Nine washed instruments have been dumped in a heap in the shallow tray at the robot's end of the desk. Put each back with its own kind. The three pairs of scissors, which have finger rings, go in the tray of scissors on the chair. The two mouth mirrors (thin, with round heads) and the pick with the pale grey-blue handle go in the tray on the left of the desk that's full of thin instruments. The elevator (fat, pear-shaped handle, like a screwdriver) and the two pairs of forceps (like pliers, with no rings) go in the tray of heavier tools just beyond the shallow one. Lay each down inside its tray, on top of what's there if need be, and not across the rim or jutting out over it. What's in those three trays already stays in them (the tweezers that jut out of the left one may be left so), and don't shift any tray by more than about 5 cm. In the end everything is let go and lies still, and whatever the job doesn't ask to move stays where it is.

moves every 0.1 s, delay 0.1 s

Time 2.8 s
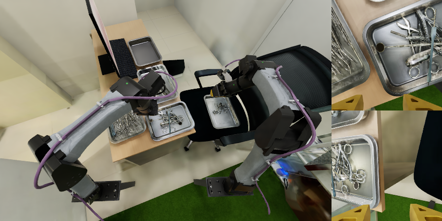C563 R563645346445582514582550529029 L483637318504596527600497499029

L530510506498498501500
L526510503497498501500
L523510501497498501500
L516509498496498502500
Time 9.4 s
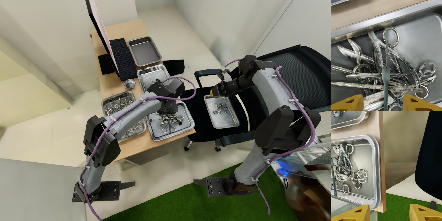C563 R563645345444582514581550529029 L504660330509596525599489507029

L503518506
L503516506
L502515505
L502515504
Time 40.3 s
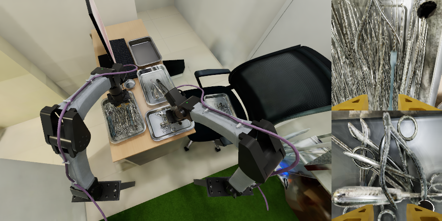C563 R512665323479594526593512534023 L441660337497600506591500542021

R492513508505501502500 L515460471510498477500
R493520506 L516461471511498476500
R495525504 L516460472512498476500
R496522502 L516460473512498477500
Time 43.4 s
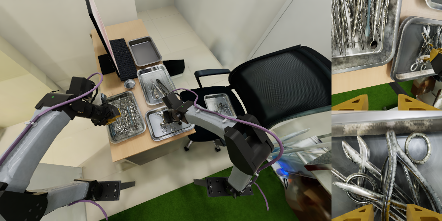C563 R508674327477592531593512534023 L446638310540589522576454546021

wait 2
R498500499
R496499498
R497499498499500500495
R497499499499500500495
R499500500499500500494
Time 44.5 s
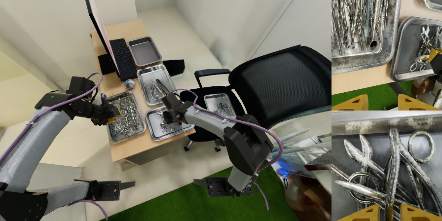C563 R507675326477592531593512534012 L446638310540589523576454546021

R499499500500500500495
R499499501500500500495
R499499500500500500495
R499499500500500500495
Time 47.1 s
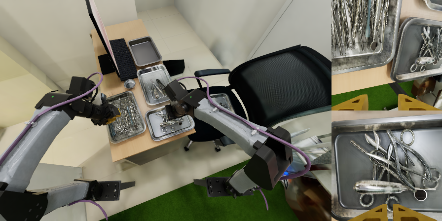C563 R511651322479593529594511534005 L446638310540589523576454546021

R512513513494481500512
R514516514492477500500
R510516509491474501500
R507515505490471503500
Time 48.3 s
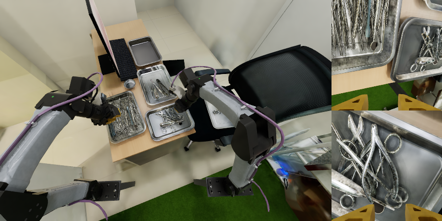C563 R521659334470595506567517572021 L446638310540589523576454546021

R503508499494490505500
R501506496494492505500
R500505494494494504500
R498503493495496504500
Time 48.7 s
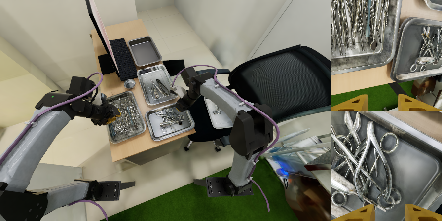C563 R522661336469595502562519576021 L446638310540589523576454546021

R498502494495497504500
R498503494495497504500
R498503495495498504500
R499503496496498503500
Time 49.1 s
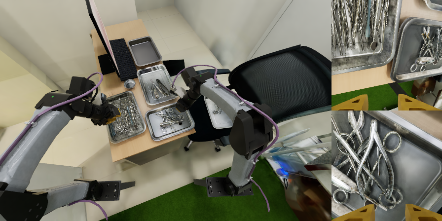C563 R522661335467594499560521577021 L446638310540589523576454546021

R499502497497499502500
R499500498
hold
hold
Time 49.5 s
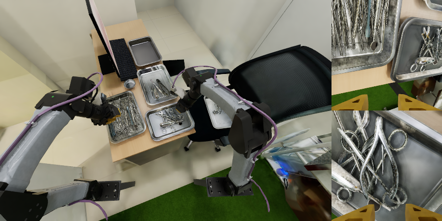C563 R522662334465594497559524577021 L446638310540589523576454546021

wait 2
R499512500
R497524501
R497523500
R497529500
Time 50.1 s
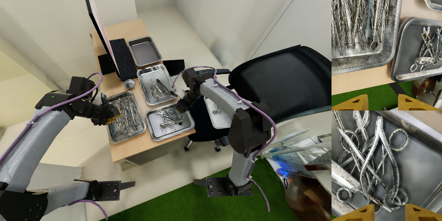C563 R522664334465594496559525577021 L446638310540589523576454546021

R496528502
R495527503
R496524503
R496521503
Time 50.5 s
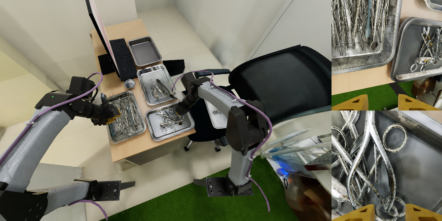C563 R522670334466594495559526577021 L446638310540589523576454546021

R496518502
R496517501
R497517500
R497515500
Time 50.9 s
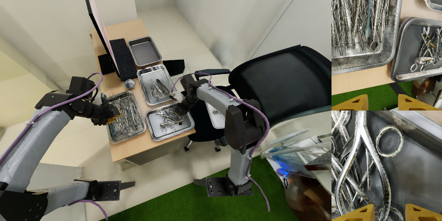C563 R521674335465594495559525577021 L446638310540589523576454546021

R497515499
R497516499
R497515498
R497513498
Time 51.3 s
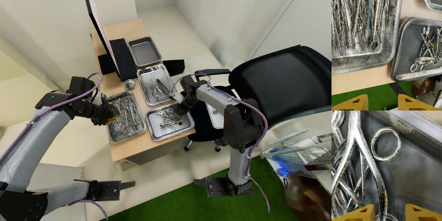C563 R521676336465594496559525577021 L446638310540589523576454546021

R497510498
R497509498
R497509497
R498509497
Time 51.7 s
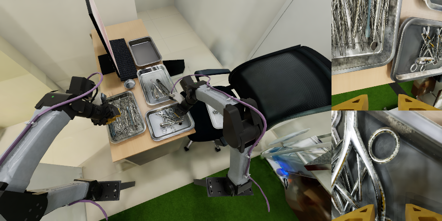C563 R521677336465594496559525577021 L446638310540589523576454546021

R498507497
R499507496
R500506495
R500506495
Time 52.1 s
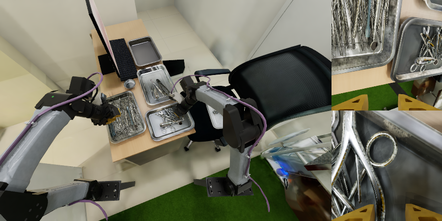C563 R520678336464593497559525577021 L446638310540589523576454546021

R500506494
R500506494
R503499494
R505491494
R505491494
R505490495
R505490495
R505490495
R505490495
R505490495
R504490495
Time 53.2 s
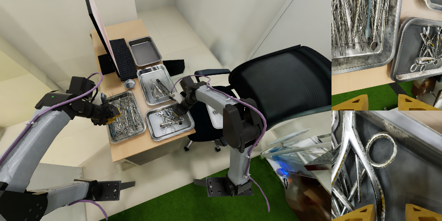C563 R520678336464593497559525577021 L446638310540589523576454546021

R504490497
R502490501
R500491504503499500500
R500494505503499500500
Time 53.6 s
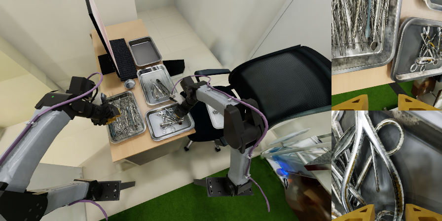C563 R521676334465594495559526576021 L446638310540589523576454546021

R500498504
R500499504
R499499504
R499499504
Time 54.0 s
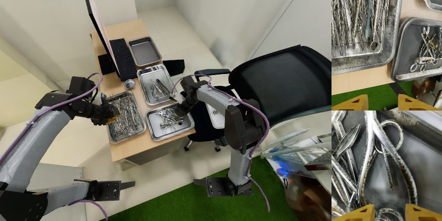C563 R522675334466594495559525577021 L446638310540589523576454546021

R499499504
R499499504
R499499503
R499500503
hold
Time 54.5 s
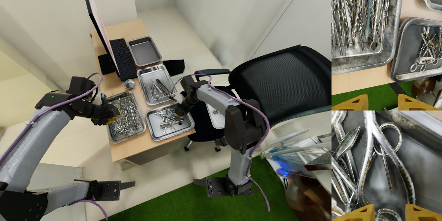C563 R522675335466594496559525577021 L446638310540589523576454546021

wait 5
R498505500
R498507500
R497510499
R497512499
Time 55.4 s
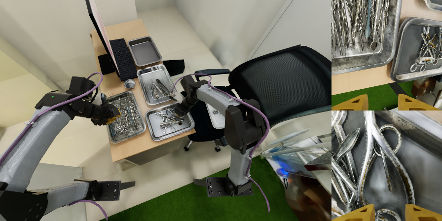C563 R521675335465594497559524577021 L446638310540589523576454546021

R496515498
R496517497
R497518495
R497518494497501499500
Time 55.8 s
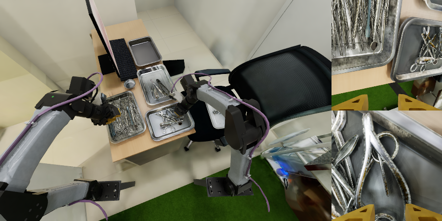C563 R521675337465593499558523578021 L446638310540589523576454546021

R499518493496501498500
R499518492496501498500
R500518491496501498500
R500518491496501498500
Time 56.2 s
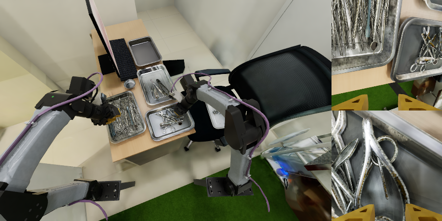C563 R520675337464593500558523578021 L446638310540589523576454546021

R500517492496501498500
R501513494496501499500
R501507497
R502503499
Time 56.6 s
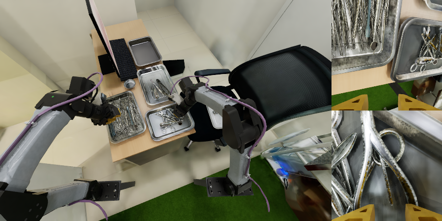C563 R520678335465594497559524577021 L446638310540589523576454546021

R501503499
R501503499
R501503499
R501503499
R501503499
R501503499
R502494499500500499500
R502485499
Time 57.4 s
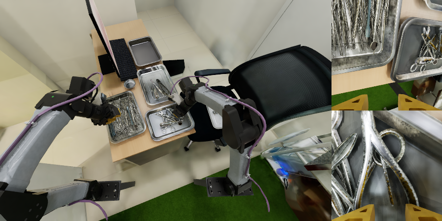C563 R520678335465594497559525577021 L446638310540589523576454546021

R506473500506498494507
R510460502513496491507
R515451503518495488500
R518442503521493486500
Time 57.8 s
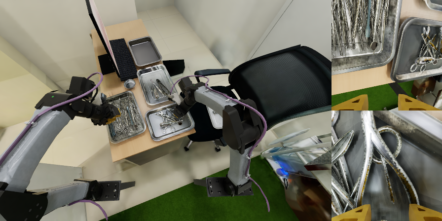C563 R521677335470595500559519578027 L446638310540589523576454546021

R514448502517494491500
R509460501512495494500
R507473498507497496500
R505479496504497497500
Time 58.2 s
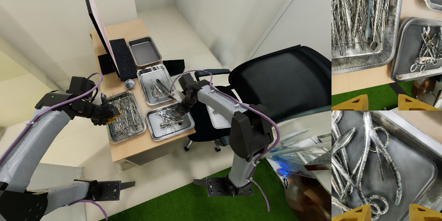C563 R524668337477597511558505582028 L446638310540589523576454546021

R503478497504497499500
R501477497504497499500
R500477498504498500500
R499480500504498501500
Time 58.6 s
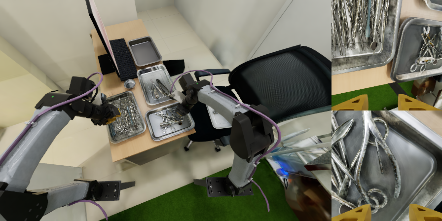C563 R525667336479597511557503582028 L446638310540589523576454546021

R499487502503499501500
R499495503
R499499503
R499499503
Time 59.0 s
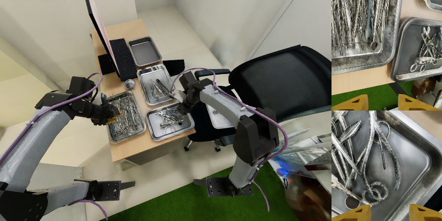C563 R525663335479597513555501583028 L446638310540589523576454546021

R499499504
R499499504
R499500503
hold
R500502501
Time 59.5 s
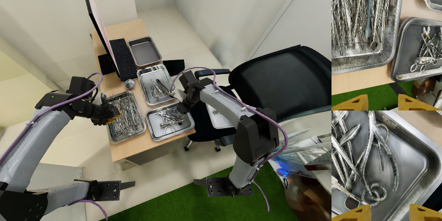C563 R525662336478597514555501583028 L446638310540589523576454546021

R500502501
R500502500
R500502500
R500502500
R500502500
R500502500
R500502500
R500502500
R500504502498498498495
R500506504496496496495
R500508504494493493495
R502511501492491491500
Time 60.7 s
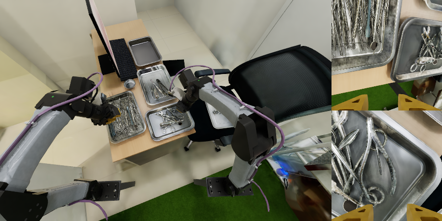C563 R524662338479597513554500584023 L446638310540589523576454546021

R504512497490489490500
R505512495489489490500
R505511493489489490500
R505511492489489490500
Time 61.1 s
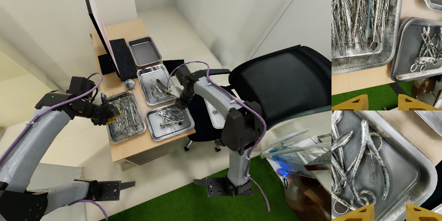C563 R523663342485599506546502589022 L446638310540589523576454546021

R505511491489490491500
R505511491490491492500
R505516488491493493500
R505520487493495494500
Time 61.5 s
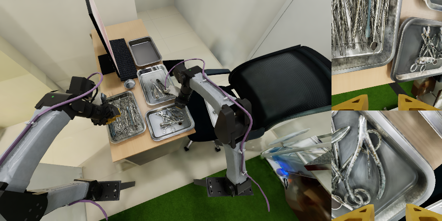C563 R523665343489599500540504592022 L446638310540589523576454546021

R504527488494496496500
R503531489495497496500
R503534490495498497500
R501532493497498498500
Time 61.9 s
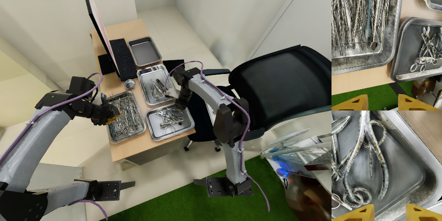C563 R524668341492600496538507592022 L446638310540589523576454546021

R500528495498498498500
R500525496
R499524496
R500522494498498498500
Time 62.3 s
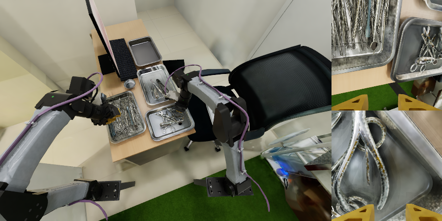C563 R524673341492600496538507592022 L446638310540589523576454546021

R501523493497498498500
R501523493497498498500
R501523493497498498500
R501521493497498498500
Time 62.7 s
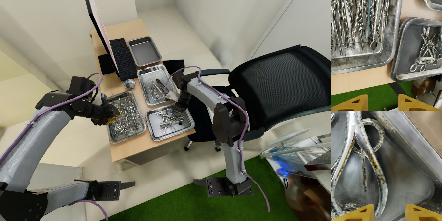C563 R524675341492600496538506592022 L446638310540589523576454546021

R501518493497498498500
R501516493498498498500
R501515492497499498500
R501515492497499498500
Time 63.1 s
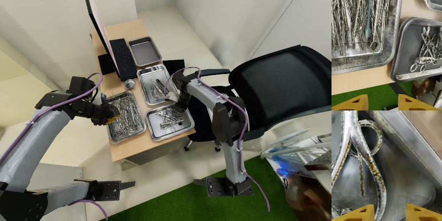C563 R524677342492600496538506592022 L446638310540589523576454546021

R501514492497499498500
R501512493497499498500
R501509495
R501504499
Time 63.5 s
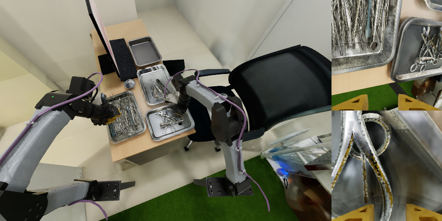C563 R524679340494600494537508592022 L446638310540589523576454546021

hold
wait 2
R500501499500500500495
R500501499500500500495
R500501499500500500492
